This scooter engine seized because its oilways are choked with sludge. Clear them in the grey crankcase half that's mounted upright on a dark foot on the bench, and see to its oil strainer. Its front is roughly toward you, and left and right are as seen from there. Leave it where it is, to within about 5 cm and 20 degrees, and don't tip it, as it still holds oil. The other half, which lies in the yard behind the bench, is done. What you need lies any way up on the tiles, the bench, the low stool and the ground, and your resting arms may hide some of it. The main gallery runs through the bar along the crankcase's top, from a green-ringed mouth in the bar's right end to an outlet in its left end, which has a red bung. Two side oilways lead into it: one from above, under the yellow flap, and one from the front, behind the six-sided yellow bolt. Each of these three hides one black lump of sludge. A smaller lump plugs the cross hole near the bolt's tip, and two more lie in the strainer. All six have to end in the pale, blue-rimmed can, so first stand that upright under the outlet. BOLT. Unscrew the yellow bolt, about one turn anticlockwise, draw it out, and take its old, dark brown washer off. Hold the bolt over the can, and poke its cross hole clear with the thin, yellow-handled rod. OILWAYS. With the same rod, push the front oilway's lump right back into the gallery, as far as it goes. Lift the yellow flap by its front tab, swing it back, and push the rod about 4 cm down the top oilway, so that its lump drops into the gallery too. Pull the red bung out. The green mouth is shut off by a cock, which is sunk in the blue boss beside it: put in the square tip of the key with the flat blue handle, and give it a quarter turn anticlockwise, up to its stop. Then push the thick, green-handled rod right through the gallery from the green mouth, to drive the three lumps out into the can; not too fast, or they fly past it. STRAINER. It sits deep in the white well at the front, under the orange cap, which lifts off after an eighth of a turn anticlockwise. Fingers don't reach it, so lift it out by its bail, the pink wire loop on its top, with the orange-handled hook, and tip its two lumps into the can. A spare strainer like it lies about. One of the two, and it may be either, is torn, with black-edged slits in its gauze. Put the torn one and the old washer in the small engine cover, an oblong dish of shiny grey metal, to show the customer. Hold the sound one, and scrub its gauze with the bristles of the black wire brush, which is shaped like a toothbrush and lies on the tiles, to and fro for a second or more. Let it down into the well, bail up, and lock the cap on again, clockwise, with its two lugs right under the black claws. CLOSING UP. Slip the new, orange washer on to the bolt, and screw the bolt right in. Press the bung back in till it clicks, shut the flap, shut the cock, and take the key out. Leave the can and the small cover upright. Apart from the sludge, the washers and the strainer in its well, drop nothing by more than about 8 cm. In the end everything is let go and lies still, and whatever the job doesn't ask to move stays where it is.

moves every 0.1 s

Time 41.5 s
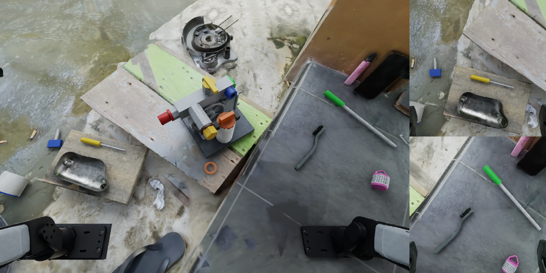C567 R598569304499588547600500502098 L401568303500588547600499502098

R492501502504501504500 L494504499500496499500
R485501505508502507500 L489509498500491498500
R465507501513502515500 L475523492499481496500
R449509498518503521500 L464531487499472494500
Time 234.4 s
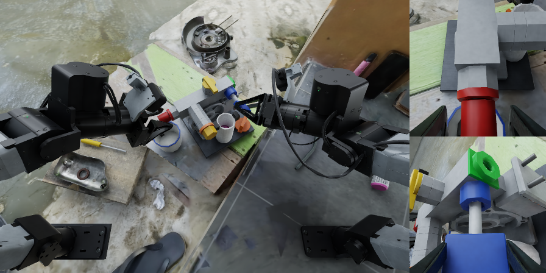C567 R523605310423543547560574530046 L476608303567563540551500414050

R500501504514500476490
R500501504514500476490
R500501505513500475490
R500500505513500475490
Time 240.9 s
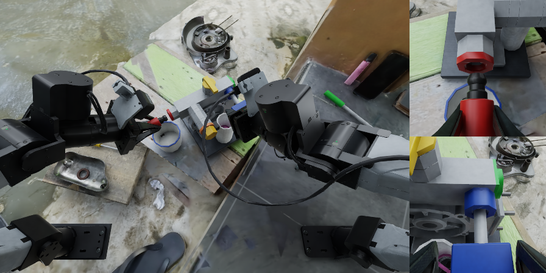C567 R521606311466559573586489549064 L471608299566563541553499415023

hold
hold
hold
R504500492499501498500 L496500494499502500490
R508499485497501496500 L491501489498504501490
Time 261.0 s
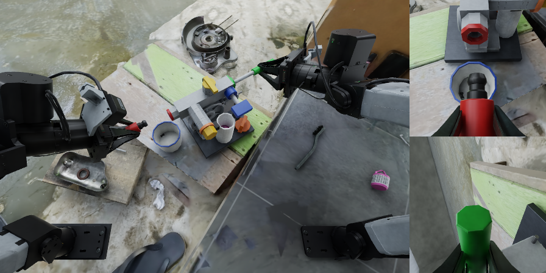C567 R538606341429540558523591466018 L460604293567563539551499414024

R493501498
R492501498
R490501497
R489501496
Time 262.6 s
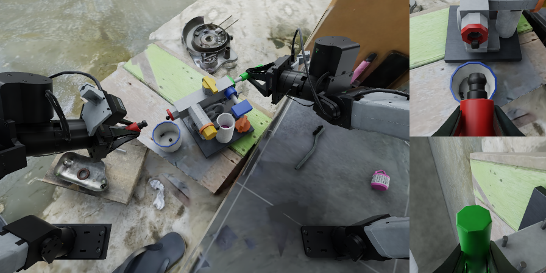C567 R529606336428540558523591466018 L460604293567563539551499414024

R490502496
R492502498
R492502498
R491502497
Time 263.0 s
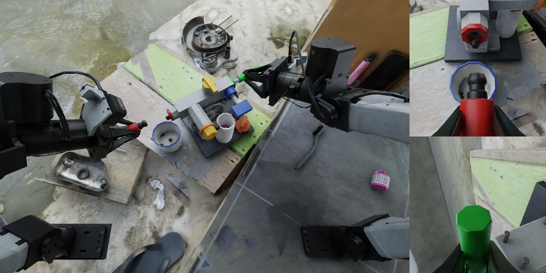C567 R527606335428540557523591466018 L460604293567563539551499414024

R490502496
R491502496
R493502498
R495502499
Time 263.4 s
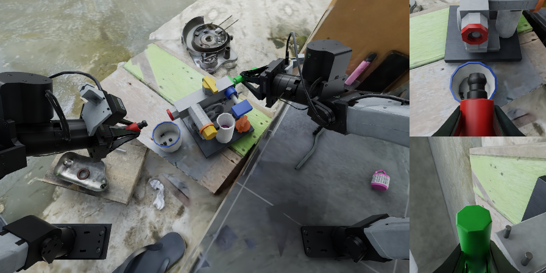C567 R526606334428540558523591466018 L460604293567563539551499414024

R496502500
R497502500
R497502500
R497502500
R497502500
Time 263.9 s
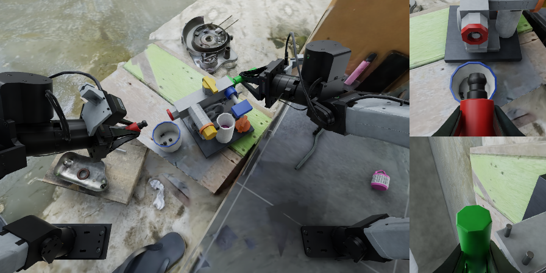C567 R525606334428539558523591466018 L460604293567563539551499414024

R498502501
R500502501
R500502502
R501502502
R500502502
R500502502
R500502501
R500502501
R500501501
R500501501
R503501503
R506501504
R508501505
R507501504
R510501505
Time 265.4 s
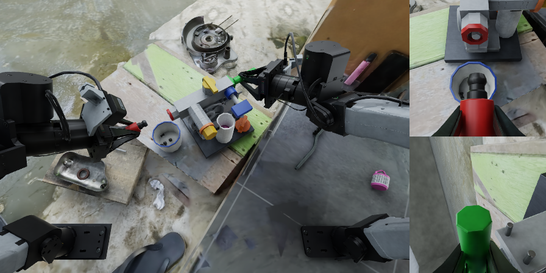C567 R525606333428539557523591466018 L460604293567563539551499414024

R512501507
R514501508
R513501507
R513500507
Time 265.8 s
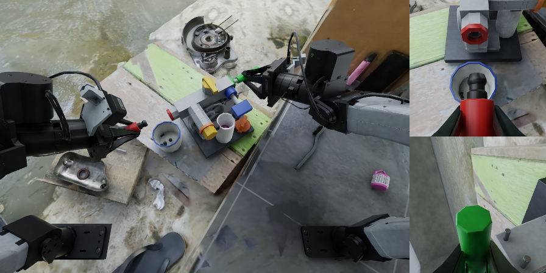C567 R527606335427538557522592467018 L460604293567563539551499414024

R513500508
R513500508
R511500507
R512500507
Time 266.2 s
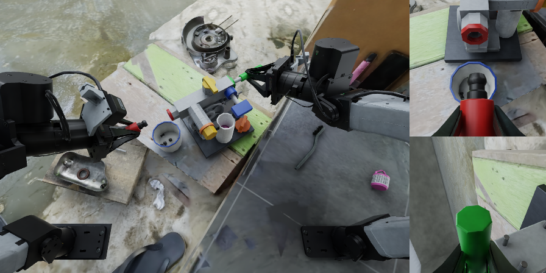C567 R530606336427537557521592467018 L460604293567563539551499414024

R513500507
R513500508
R513500508
R512499507
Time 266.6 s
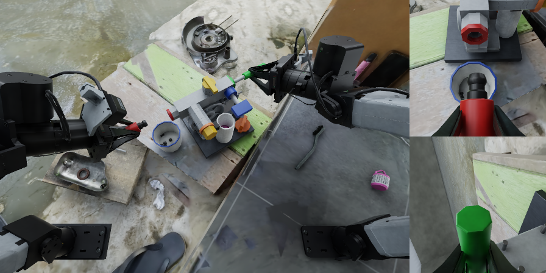C567 R532606338427537557521592467018 L460604293567563539551499414024

R513500507
R514500508
R512500507
R512500507
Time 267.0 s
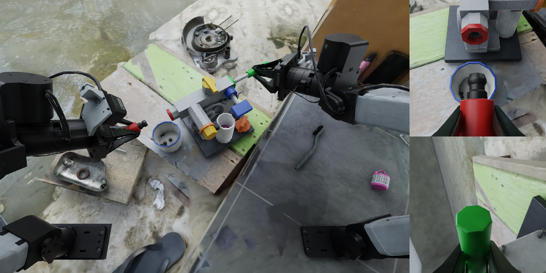C567 R534606339427537557521592467018 L460604293567563539551499414024

R513500507
R512499507
R509499505
R507499504
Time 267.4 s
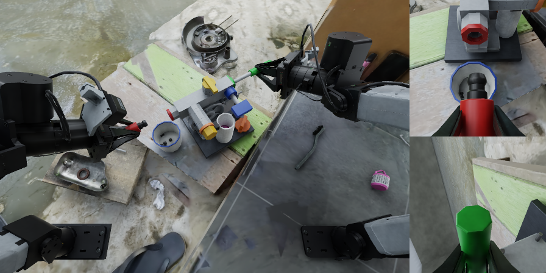C567 R536606340427537557521592467018 L460604293567563539551499414024

R506499503
R506499503
R506499503
R504500502
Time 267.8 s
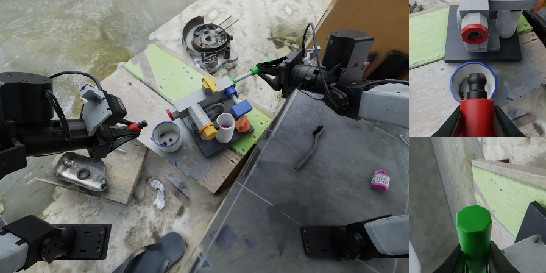C567 R537606341427538557522592466018 L460604293567563539551499414024

R502500501
hold
hold
hold
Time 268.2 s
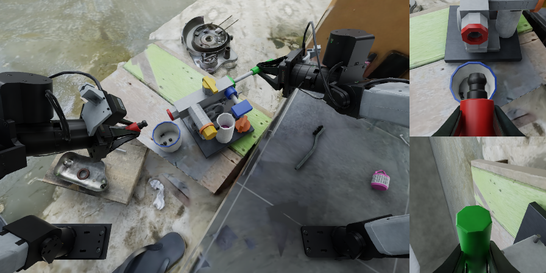C567 R537606341428539557522591466018 L460604293567563539551499414024

hold
R505501502
R509501504499499500490
R517501508
R520501511
R521501511
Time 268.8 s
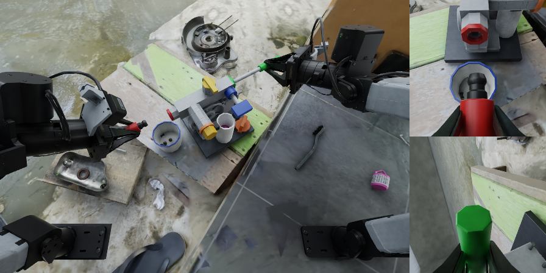C567 R544606345428539558522591465018 L460604293567563539551499414024

R521501511
R521501511
R522501511
R525501513499497500490
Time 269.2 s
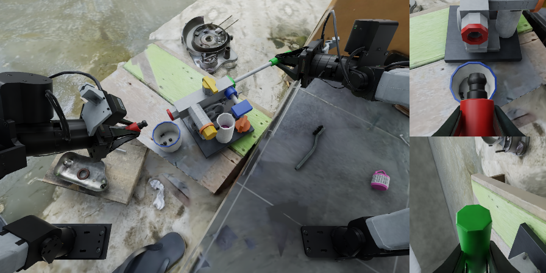C567 R552606350428539558522591465018 L460604293567563539551499414024

R529501515499497500490
R531501517499497501490
R532501516499497501490
R532504514497497500490
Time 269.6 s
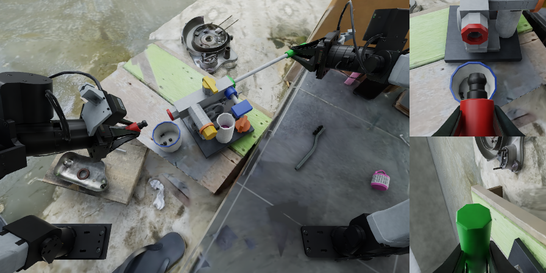C567 R565606357430540559522591464018 L460604293567563539551499414024

R532506512496497499490
R529503497493494491490
R526499483492490484490
R522491472492487477490 L500499501
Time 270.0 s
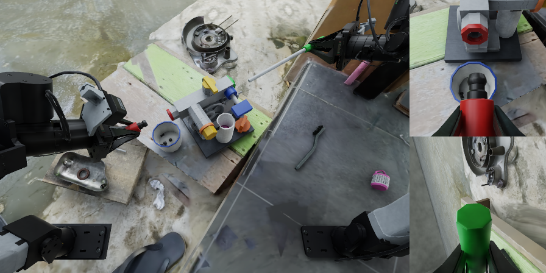C567 R578604361435550557534586463018 L460604293567563539551499414024

R520490466493486473490 L500499501501499500490
R518496463492484472490 L503501503
R516500461491483472490 L506503506
R515502462491481473490 L508506508
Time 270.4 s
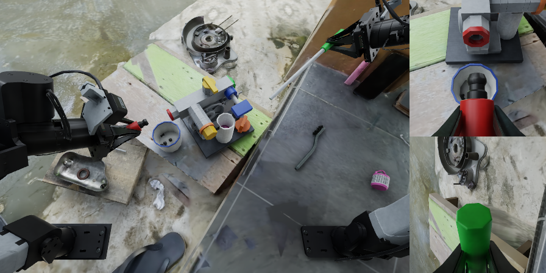C567 R586598356447569549563571469018 L461604294567562539551499414024

R514507464490479473490 L510508508
R514514464488477473490 L511508508
R514518464487475472490 L512507508
R514519463486472471490 L513507509500498501490
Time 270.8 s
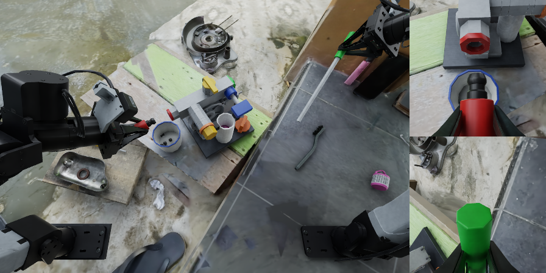C567 R593599350462585536587546481018 L465606296568563539550499414024

R514518464486470469490 L514507510
R515520466485468470490 L513505510
R513523468484467470490 L512500511501498501490
R513529472483466472490 L510495511
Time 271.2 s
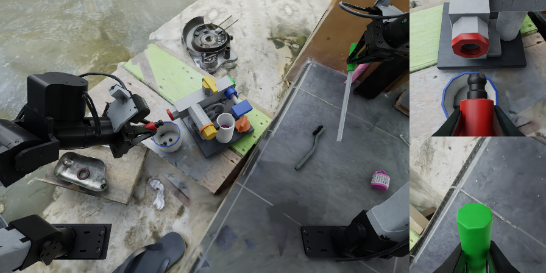C567 R600604343484597520599515506018 L469609297566565537550498414024

R515532475481466474490 L509493511
R516537480479465476490 L507493509
R518540484478465477490 L506493507
R517543487478465478490 L505494506
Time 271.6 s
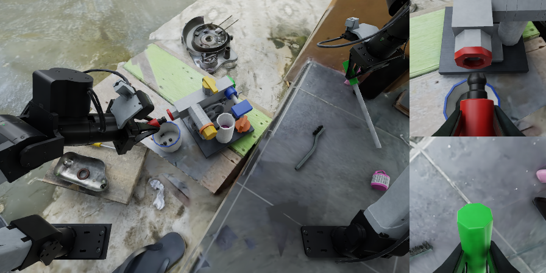C567 R606615340506600501592494538018 L470609298566565538551499414024

R516543489478465479490 L504494505
R512546491481471484490 L503496504
R509551492484477488490 L502496504
R505550491488486494490 L502496504
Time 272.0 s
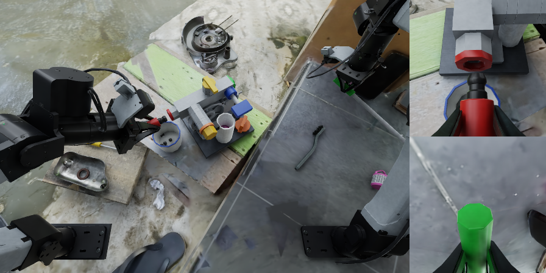C567 R611629339523597490577488563018 L470608299566565538551499414024

R502545492491493498490 L502496504
R498533494494497500490 L502496503
R497524493495499500490 L501497502
R495515491495499500490
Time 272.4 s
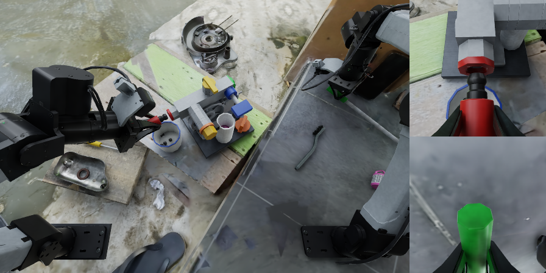C567 R612638340526596489573488567018 L471607300566564539552500414024

R495511489495500501490
R495509488495500501490
R494509487494501501490
R493508486494501501490
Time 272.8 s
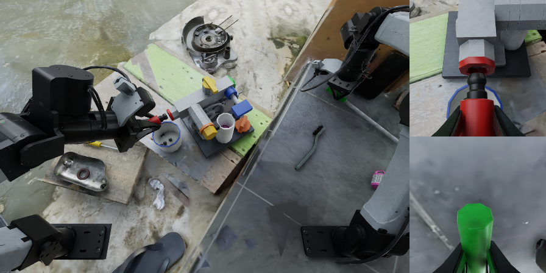C567 R612639341526596490573488567018 L471607300566564539552500414024

R494507487494501501490
R495506487494501501490
R495504490496501501490
R496503492497501501490
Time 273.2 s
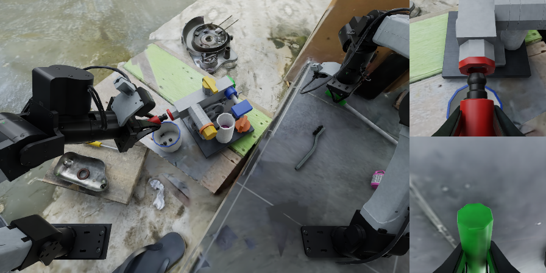C567 R612640338526596486573490567018 L471607300566564539552500414024

R496501495
R497499498
R498499500
hold
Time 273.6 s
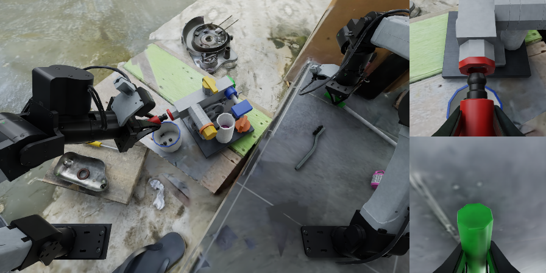C567 R611641337525595484574491567018 L471607300566564539552500414024

hold
hold
hold
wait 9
R500499501500500500522 L503501502
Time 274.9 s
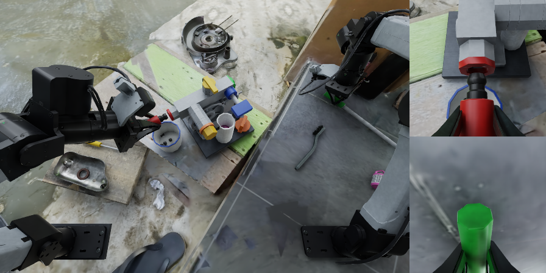C567 R611641337525596484574492567019 L471607300566564539552500414024

R500499501500500500522 L505502503
R500499501500500500519 L506502504
L506502504
L505501504
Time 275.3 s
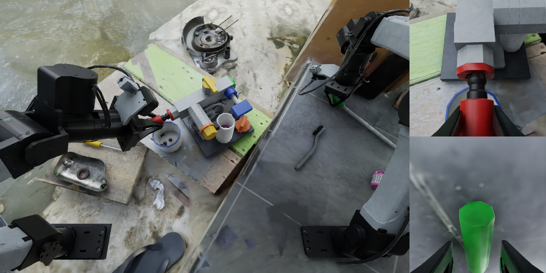C567 R611641337525596484574492567039 L472608300566565539551499414024

L504500504
L503500503
L502499503
L502499502
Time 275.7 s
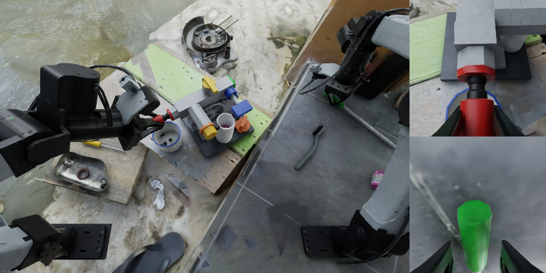C567 R611640337525596484574492567039 L473608301566565539551499414024

L502499502
L502499502
L502499502
L502499502
L501499502
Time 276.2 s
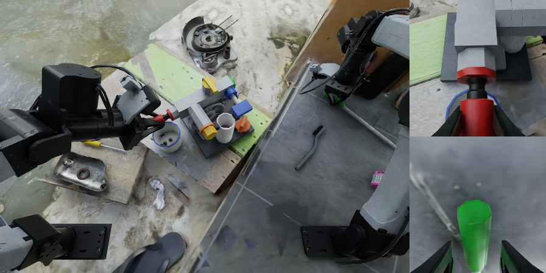C567 R611640337525596484574492567039 L473608301565565539552499414024

hold
L503499502
L505499504
L507499505
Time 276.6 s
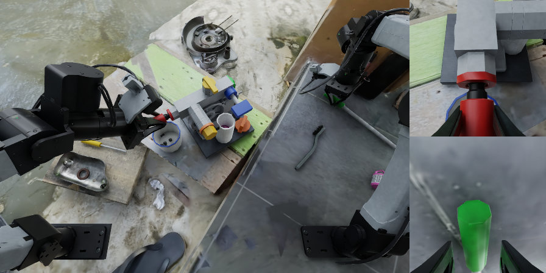C567 R611640337525596484574492567039 L474608302566565539552499414024

L506499504
L506498504
L507499505
L508499506
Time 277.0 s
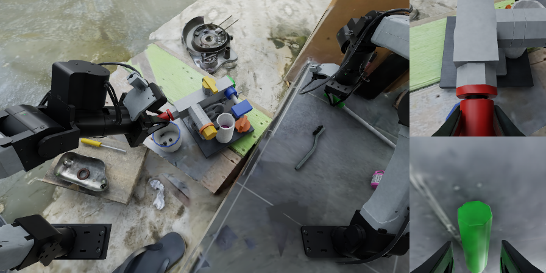C567 R611640337525596484574492567039 L476608303565565539552499414024

L507499505
L504499503
L504499503
L500500500500500500490
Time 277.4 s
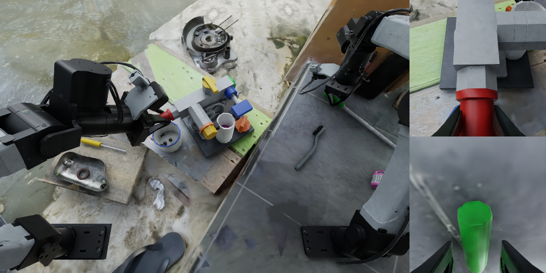C567 R611640337525596484574492567039 L477608303565565539552499414024

hold
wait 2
R500493498 L500500500500500500527
R499487497499500501500 L500500500500500500527
R491472499504500504500 L500500500500500500523
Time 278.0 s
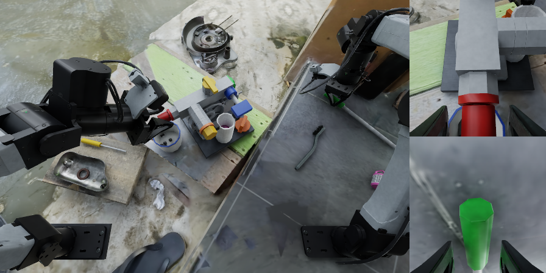C567 R611639337525596484574492567039 L477607304566564540552500414049

R483458503510501507500 L499503498
R464454498520501514500 L498505497
R447450494530502519500 L498505497
R436454485534502523539 L498505497
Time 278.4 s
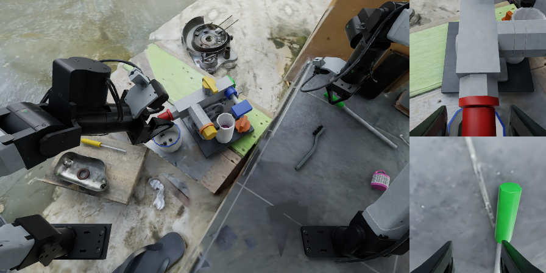C567 R601629331513599496575493565048 L477607304566564540552500414050

R432459490537503524539 L498506496
R433465493537503525520 L494504493497500502500
R434467493537504525500 L490502490496501502500
R435465493537504526500 L484496486496501502500
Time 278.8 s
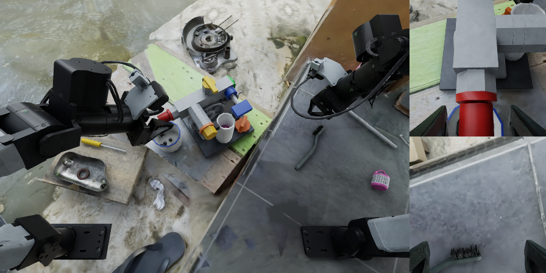C567 R580621320492597524578491562078 L476608302565565538552499414050

R436461494538505526500 L479488483497501502500
R437457495539506526500 L476480482
R437456495540507527500 L476478482
R438454494540508528500 L477476484499502499500
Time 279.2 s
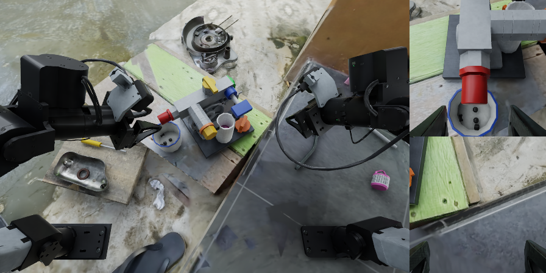C567 R560615311472581551581491558078 L470601299565566539553499415050

R441451493540510529500 L479476485
R445448494539511530500 L479475486500502499500
R449446494538512530500 L480473486501503499500
R453450496533510529500 L483476488501503498500
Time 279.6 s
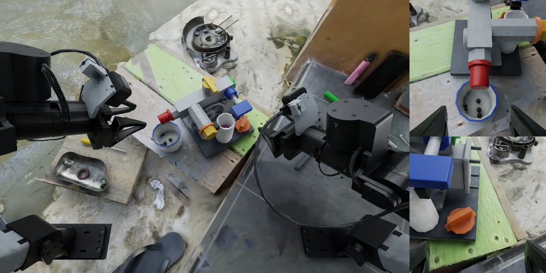C567 R540609301457556570582492557078 L464593297566564541553499415050

R457453497530509529500 L487481489501503499500
R467464509522507523500 L493490490
R475475517516506517500 L496496492
R485479525511506513500 L497498494
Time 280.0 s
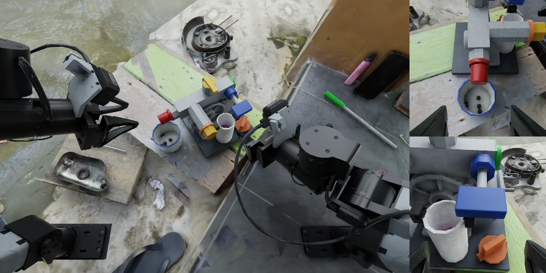C567 R528609300452542577583494555078 L462590295566563540552500415050

R489480525510505511500 L497497495
R490476526510504511500 L498496496
R489473528510503511500 L498496497
R489472526510503511500 L498496497
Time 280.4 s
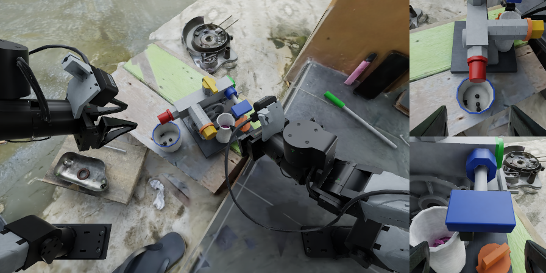C567 R525613304454543577584494554078 L462590294566563539552499414050

R490473523510502510500 L499497498
R500500500500500500500 L500500500
R500500500500500500500 L500500500
R502500502
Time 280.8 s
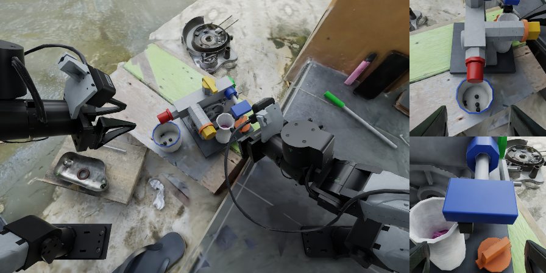C567 R526614304454546576584494554078 L462589294567563539551499414050

R502498503
R502498503
R504497499
R506496495
R507489496503502502500
R505477498507503506500
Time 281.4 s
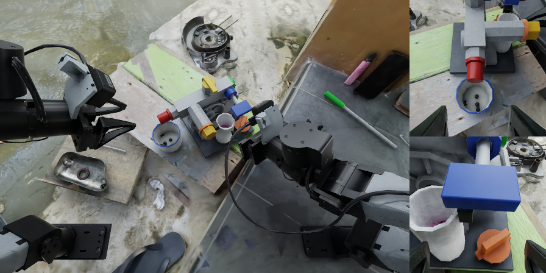C567 R527616303455549574583493555078 L462589294567563539551499414050

R502467502511504510500
R501463504512505512500
R500462507513505513500
R498459509514504514500
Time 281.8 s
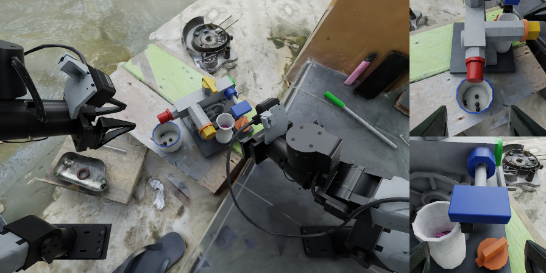C567 R526611303454543578585494553078 L461589294567563539551499414050

R496465513512504513500
R495472515510503511500
R494479516509503509500
R494480517508502508500
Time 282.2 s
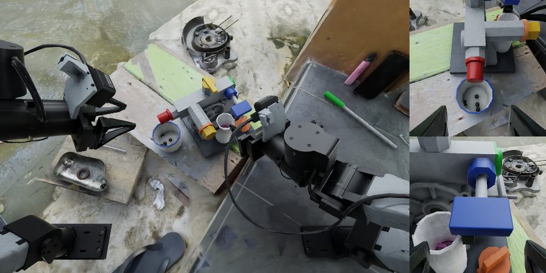C567 R525611304454541579585494553078 L461589294567563539551499414050

R494475516509502509500
R495471516509502510500
R494472515509502509500
R495475515508501509500
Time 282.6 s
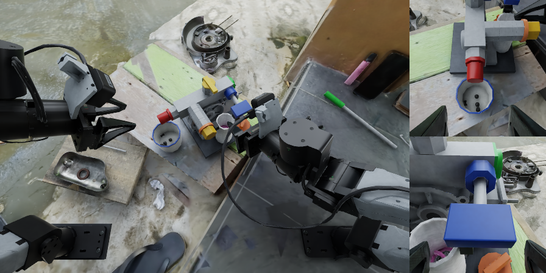C567 R524611307454540579585495552078 L461589294567563539551499414050

R495476514508501508500
R495476514508501508500
R495474512509501508500
R496474510509501508500
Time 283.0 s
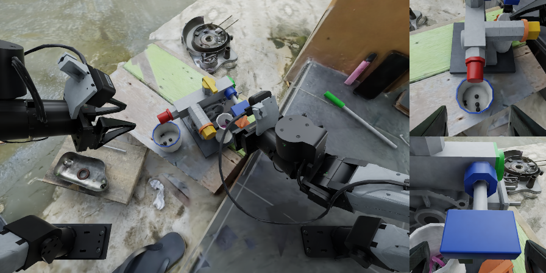C567 R523612308454540579586495552078 L462589294567563539551499414050

R498473509509501508500
R499474508508501508500
R499475508508501507500
R499475508508501507500
